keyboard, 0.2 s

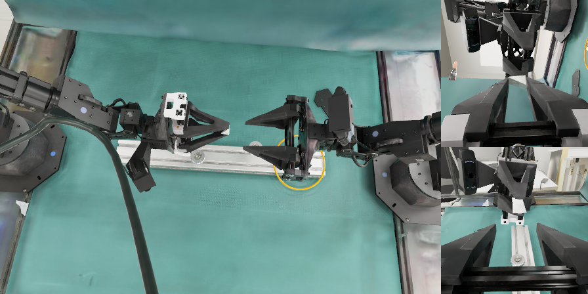R 59 551 225, -100 1 8, 8 0 100, 44. L 7 541 232, 100 0 -7, -1 99 -10, 18. Camera 778, 1 94 34, 100 -1 0

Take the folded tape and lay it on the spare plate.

R> a10 r7 w3 x1 L> x18
